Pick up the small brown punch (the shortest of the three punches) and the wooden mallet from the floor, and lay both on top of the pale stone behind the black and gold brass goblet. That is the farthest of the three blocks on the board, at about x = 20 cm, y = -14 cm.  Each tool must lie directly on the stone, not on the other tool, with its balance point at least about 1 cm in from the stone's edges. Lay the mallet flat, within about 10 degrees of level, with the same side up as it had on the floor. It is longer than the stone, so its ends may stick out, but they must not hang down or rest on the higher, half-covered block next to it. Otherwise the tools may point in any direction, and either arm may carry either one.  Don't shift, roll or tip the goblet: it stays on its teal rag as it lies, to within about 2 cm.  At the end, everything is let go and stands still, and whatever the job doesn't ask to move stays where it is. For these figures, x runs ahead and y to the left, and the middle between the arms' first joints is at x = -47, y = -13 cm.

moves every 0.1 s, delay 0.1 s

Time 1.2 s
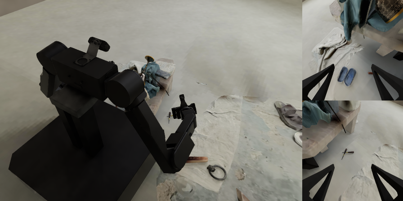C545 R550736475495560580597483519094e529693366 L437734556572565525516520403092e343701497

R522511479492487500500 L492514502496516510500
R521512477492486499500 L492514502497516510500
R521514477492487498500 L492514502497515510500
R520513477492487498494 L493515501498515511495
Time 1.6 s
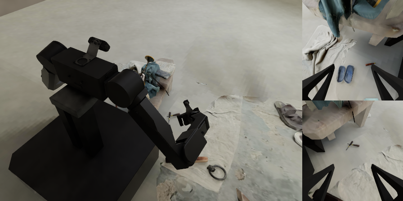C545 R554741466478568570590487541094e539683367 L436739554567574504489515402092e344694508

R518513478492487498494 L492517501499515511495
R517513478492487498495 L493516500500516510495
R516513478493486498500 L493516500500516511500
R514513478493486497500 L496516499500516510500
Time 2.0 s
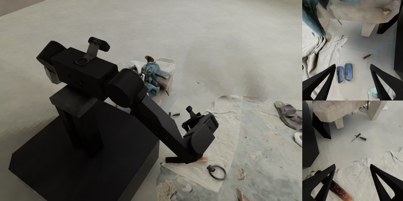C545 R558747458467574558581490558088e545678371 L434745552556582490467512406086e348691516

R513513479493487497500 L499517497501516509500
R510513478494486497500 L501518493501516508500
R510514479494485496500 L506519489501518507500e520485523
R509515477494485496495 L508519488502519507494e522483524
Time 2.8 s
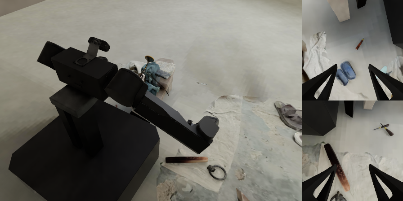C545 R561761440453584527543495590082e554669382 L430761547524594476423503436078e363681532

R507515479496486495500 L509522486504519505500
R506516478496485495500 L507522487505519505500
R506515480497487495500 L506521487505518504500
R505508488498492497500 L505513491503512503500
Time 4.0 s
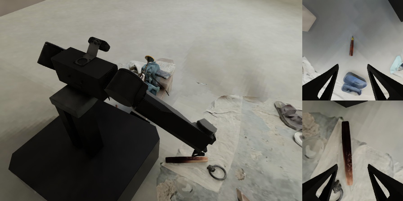C545 R564774425460592503504499600076e555669386 L431778539503599484402499478071e377681535

R501505492499496499500 L507505496502506500500
R502505492498497499500 L508503497501505500500
R500503494 L507501498501503499500
R501502496 L507499501
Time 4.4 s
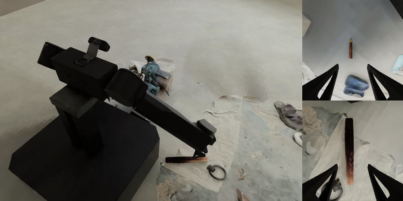C545 R565775423462592500499499600076e555669386 L431780537501599485401499484071e379681535

L505499501
R500501498 L505499500
L505498500
L505499500
L505499500
L505499500
L505499500
L505499500
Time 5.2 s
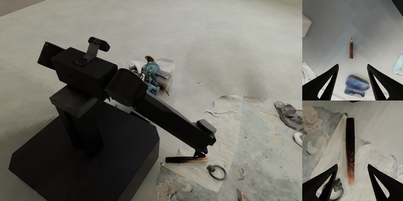C545 R565775422462592500499500600076e555669387 L431780538502599485401499485071e379681535

L505499500
L505499500
L505499500
L505499500
L504499500
L502499501
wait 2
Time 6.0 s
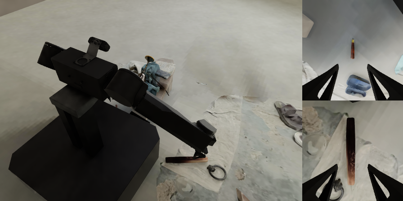C545 R565775422462592499499500600076e555670387 L432780538502599485401500485071e380681535

hold
R496510498500500503492 L501508499500501501473
R492519495500500507492 L502516497500501501473
R491527493499501507490 L501523496499500501476
R495526493499501505495 L498523496499500501493
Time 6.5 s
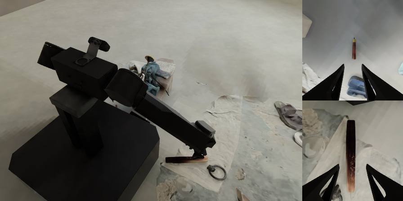C545 R563778422457590500498499600068e554672388 L434782538502599487401500487043e382682535

R500517493 L491520495
R504514494 L491517494
R504512497 L495515496
R502513499 L496514496
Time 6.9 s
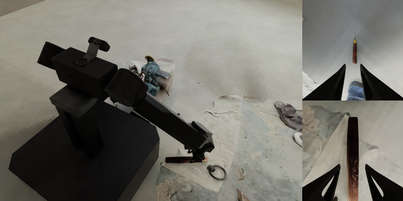C545 R561787420452588499498500600063e551679394 L434789538502599487401501487036e386685533

R501511502 L495513495
R503508502 L494512495
R505503502 L495509495
R505502503 L496509494
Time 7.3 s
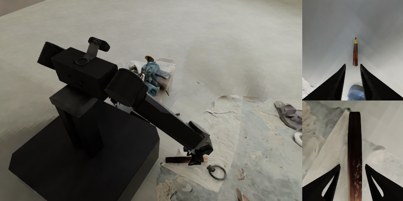C545 R560792419452588499499501600063e549683397 L434792539502599487401500487036e388686532

R505503504 L496510494
R503506505 L495511494
R503505505 L495510494
R503501504 L495507495
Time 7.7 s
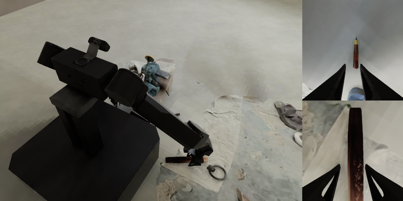C545 R560794419452588499499501600063e548685399 L434794538502599487401501487036e389687532

R505498504 L495505495
R504498504 L496504495
R504498504 L496504495
R504498504 L496504495
R504498504 L496504495
R504498504 L496504495
R503498503 L497503496
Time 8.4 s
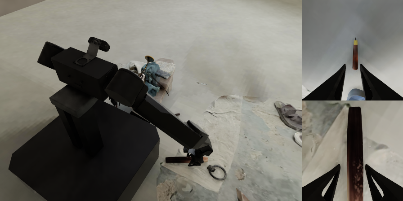C545 R560795419452588499499500600063e548686400 L434794538502599486401500487036e389688531

R502499502 L499502497
hold
hold
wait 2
R501499500500500500460 L500500499500500500464
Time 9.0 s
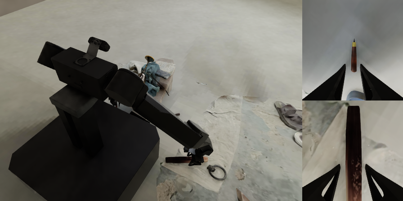C545 R561794420452588499499500600063e548685400 L433795537501599486401499487036e389688531

R500500500500500501460 L500500499500500500464
R500500500500500500460 L500500499500500500478
R500500499499500500468 L500500499500500499489
R499500500500499500468 L500500499500500499489
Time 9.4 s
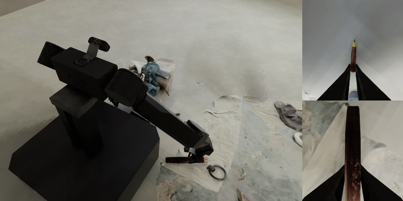C545 R561794420452588499499500600033e548685400 L433795537501599486401499487012e389688531

R499500501500499500468 L499500499500500500489
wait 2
R499486501 L499487499
R499472502 L499474499
R504455515503504502490 L503454501497498496490
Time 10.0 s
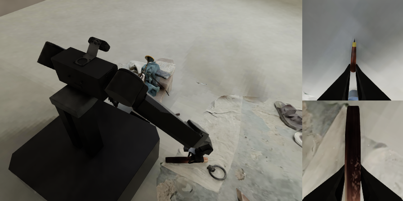C545 R560792420452588498499502600033e549684399 L433794535499599486401497487012e388687532

R511447521502511502490 L500441513496496495490
R514447534503514502490 L501434520496495493490
R515447547505514502490 L503434516494494492490
R516449550505514502490 L502436511493494490490
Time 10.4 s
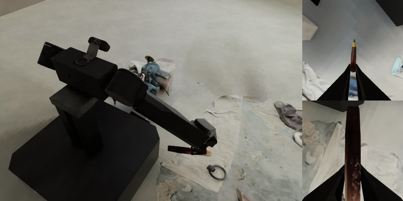C545 R564775428450587505516504599033e554673393 L432775535504597477402500483012e377679536

R517450545504515501490 L500437513493493489490
R516452545504516501490 L497436516494492488490
R514453547505515501490 L497436517496491487490
R510456551505514502490 L497436515498491486490
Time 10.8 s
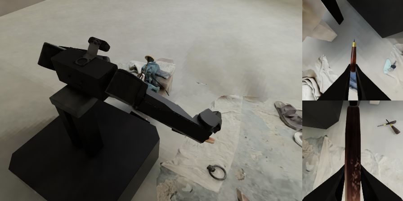C545 R568760443450585516536504593033e557668395 L433756537517593467404508474012e367670539

R504459555505513503490 L497436514499492486490
R498463561506512503490 L497436513500492485490
R495466563506512503490 L497436513501491484490
R497470553505510503490 L497445512503492486490
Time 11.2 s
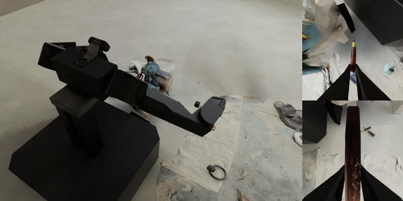C545 R571744464454584528555502583033e558668400 L433731539540585465412525461012e351661537

R500473543506509503490 L497456509504493489490
R500477537504509503490 L499462504503494490490
R499484525504507503490e499502510 L498472505503496493490
R497483530505506503490e498503512 L501474506504496493490
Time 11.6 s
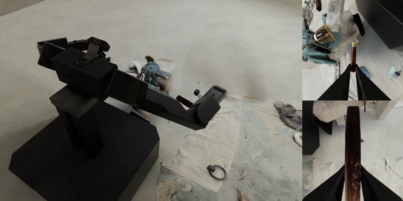C545 R570736479455581537564501576033e556672408 L434715542555578471420539454012e342657533

R504483525500507500490 L507473505504496491490
R501478536504509503490 L508468505505496489490
R499483529504505502490 L503476505504496493490
R499484525504506503490 L505480505505497494490
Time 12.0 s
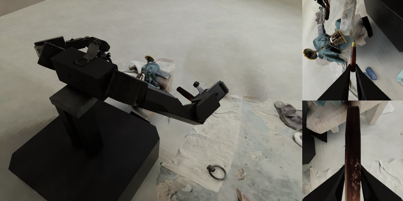C545 R570730490458581541570500571033e555673414 L438707543565572478428550452012e339656531

R501484526502508502490 L513479504505496491490
R499479535504509503490 L519475503506496489490
R496483529505506504490e501495512 L513482500504498493490
R497485527504506503490e504489509 L517484499505499493490
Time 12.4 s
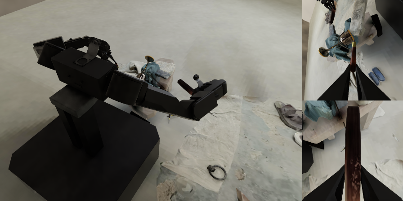C545 R569724501460578548577500564033e554675420 L443701545573567487436560452012e338657530

R501487522499506499490 L527484500507499491490
R503481527501508500490 L534483498508499490490
R499484522502505501490 L524486497505500493490
R490487528503504501490 L523487498505500493490
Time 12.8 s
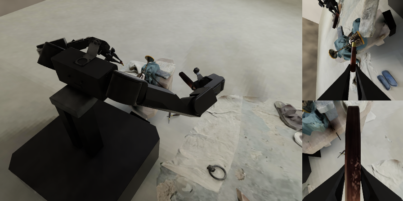C545 R570719511465578552583500556033e554673424 L452697546580560494444570456012e341661531

R489489530501506501490e498497513 L527487502508498492490
R485484536502505501490e497496516 L536486498508498491490
R488484526 L525489495505500494490
R484482529504502500490 L524489497506500494490
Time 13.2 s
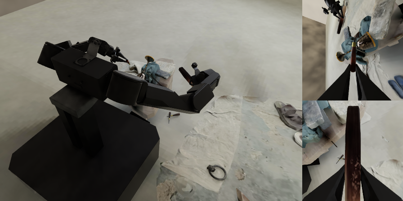C545 R568718519469579553588502548033e553672428 L461695547584555502451577460012e347666533

R484485531502505499490 L526488503509497493490
R477485537502504500490 L534487498509498492490
R478485529504501501490 L524491495505500494490
R479485528503502500490 L521492496505499495490
